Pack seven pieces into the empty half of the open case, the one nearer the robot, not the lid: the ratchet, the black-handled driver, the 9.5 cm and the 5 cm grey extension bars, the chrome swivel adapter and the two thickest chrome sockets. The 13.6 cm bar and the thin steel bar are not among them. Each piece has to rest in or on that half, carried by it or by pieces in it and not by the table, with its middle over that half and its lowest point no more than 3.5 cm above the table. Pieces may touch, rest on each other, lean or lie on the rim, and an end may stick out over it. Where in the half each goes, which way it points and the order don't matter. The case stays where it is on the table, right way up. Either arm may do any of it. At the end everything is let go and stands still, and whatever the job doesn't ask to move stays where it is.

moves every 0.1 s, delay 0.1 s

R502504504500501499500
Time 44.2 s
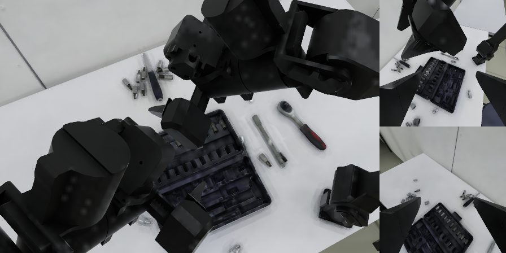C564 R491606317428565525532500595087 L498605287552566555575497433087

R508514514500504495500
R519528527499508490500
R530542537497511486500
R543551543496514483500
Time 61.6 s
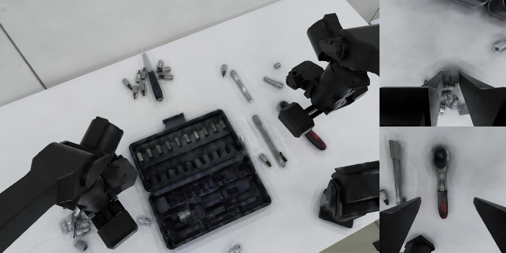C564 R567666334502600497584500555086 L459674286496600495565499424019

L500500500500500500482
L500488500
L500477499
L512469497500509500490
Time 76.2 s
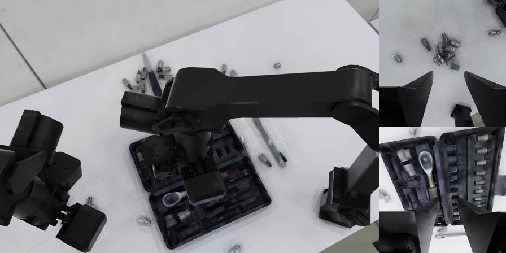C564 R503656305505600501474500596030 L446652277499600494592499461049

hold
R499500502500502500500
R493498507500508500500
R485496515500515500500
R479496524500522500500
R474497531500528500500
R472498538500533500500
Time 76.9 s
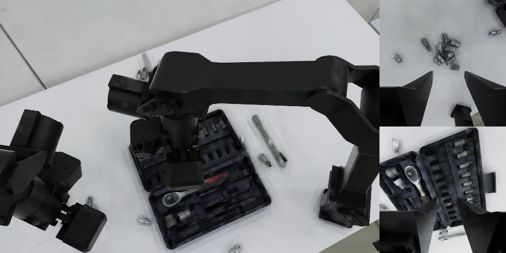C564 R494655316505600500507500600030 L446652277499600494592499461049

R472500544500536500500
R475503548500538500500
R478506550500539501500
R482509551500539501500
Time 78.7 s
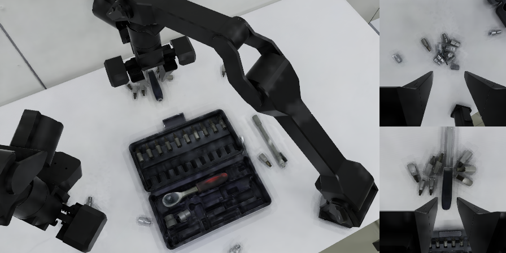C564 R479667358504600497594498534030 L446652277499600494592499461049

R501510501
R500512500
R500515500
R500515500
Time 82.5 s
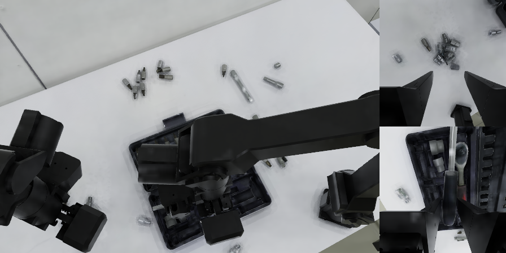C564 R514661287505600502465500594020 L446652277499600494592499461049

R513506490500490500490
R505503496500496500490
hold
hold
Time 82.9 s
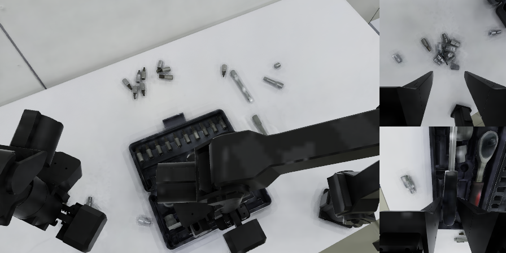C564 R517662286504600502459500591020 L446652277499600494592499461049

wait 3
R500505499
R501512498
R501515498
R500509499
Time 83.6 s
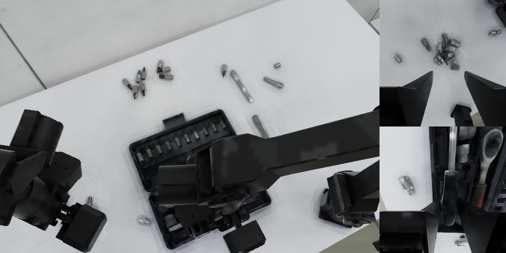C564 R517666285504600502459500591020 L446652277499600494592499461049

R500506499
R500508500
R500507500500500500514
R500504500500500500508
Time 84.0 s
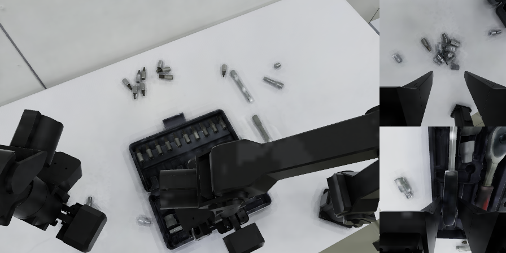C564 R517669285504600502459500591020 L446652277499600494592499461049

R500500500500500500507
R500498500500500500495
R500486500
R500474500
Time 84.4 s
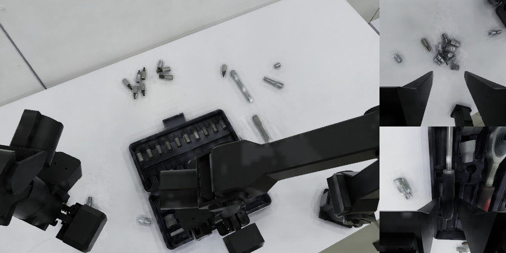C564 R516665285503600502459500591027 L446652277499600494592499461049

R504468515500509500496
R508468531500517499500
R505481524500513500500
R502494507500504500500
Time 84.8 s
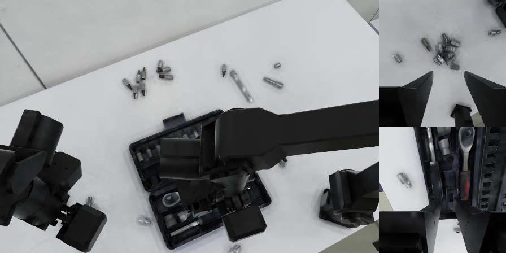C564 R519655293505600501473500596023 L446652277499600494592499461049

hold
hold
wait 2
R499500503500502500500
R496500512500508500500
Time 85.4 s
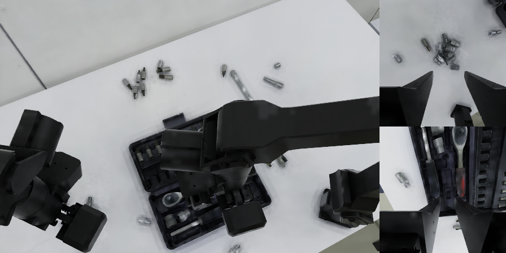C564 R518656293504600501473500596023 L446652277499600494592499461049

R492500524500516500500
R490501536500523500500
R491503547500529500500
R495504557500534500500
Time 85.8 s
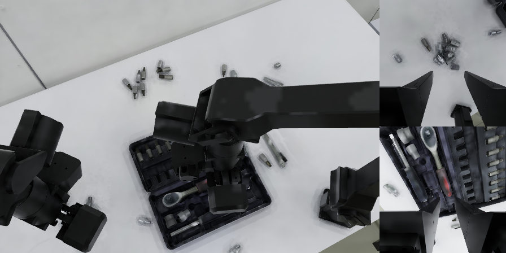C564 R514657309505600500509500600023 L446652277499600494592499461049

R500505564500537500500
R507507569500538500500
R515508571500539500500
R523509569501538500500
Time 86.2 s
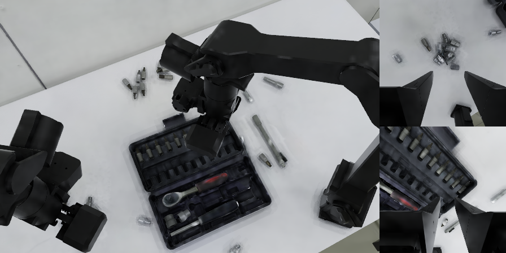C564 R518660336505600498559499581023 L446652277499600494592499461049

R528509564501536500500
R531509556500532500500
R530508546500527500500
R525506533500520500500
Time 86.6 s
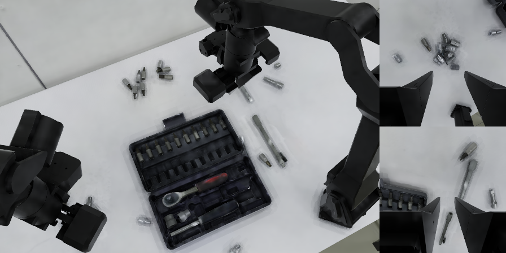C564 R528663356504600496585499552023 L446652277499600494592499461049

R515504519500512500500
R506502508500505501500
hold
hold
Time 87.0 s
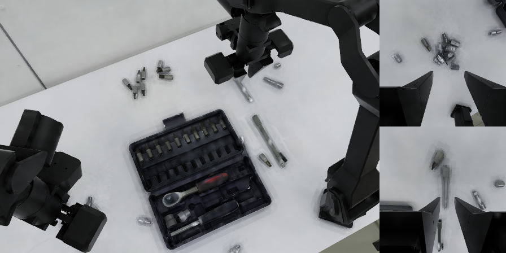C564 R531664361503600496590499543023 L446652277499600494592499461049

hold
hold
R499505501500499500500
R499511502500498500500
R499510501
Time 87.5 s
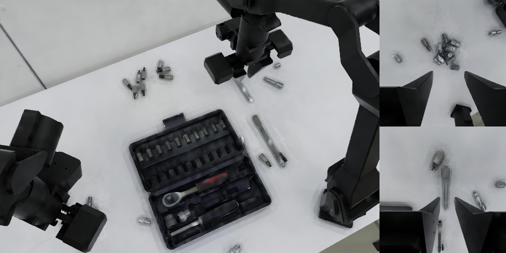C564 R531666361503600496590499543023 L446652277499600494592499461049

R499510500
R499512500
R500515500
R500515500
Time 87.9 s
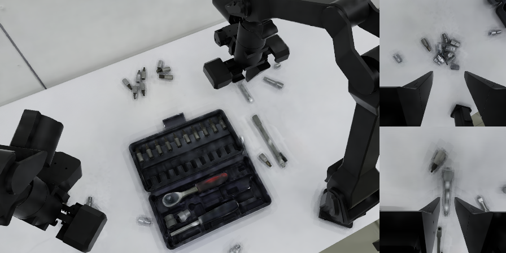C564 R531671361503600496590499544023 L446652277499600494592499461049

R500512501
R500506501500500500478
R500502500500500500478
R500500500500500500493
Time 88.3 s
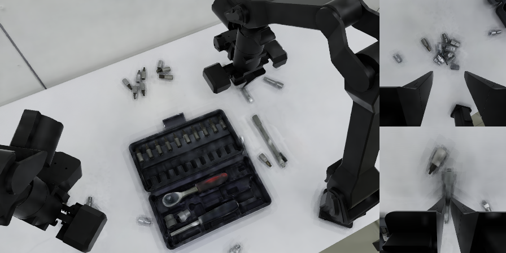C564 R531674361503600496590499544005 L446652277499600494592499461049

hold
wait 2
R500488500
R500476499
R497468488500491500496
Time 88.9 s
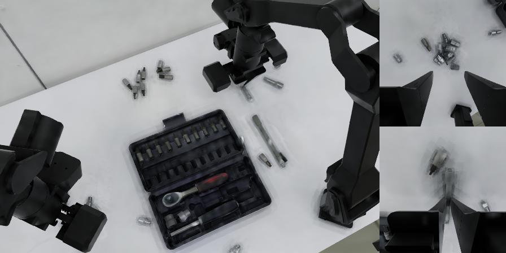C564 R531668360503600496589499546005 L446652277499600494592499461049

R494468477500483500496
R490467464501478500496
R488466455500479500496
R493479471500488500496
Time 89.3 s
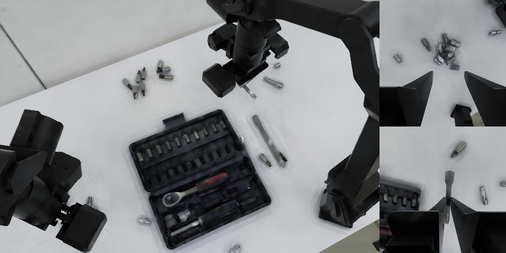C564 R527656348503600497575499566005 L446652277499600494592499461049

R498493491500496500496
hold
hold
hold
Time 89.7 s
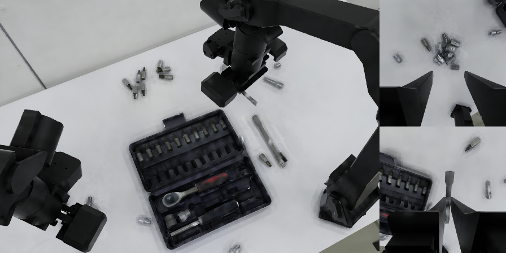C564 R527654346503600497573500568005 L446652277499600494592499461049

R498500496500497500496
R490502488500491500496
R481505475500482500496
R475506462500474500496
R473508451500467500496
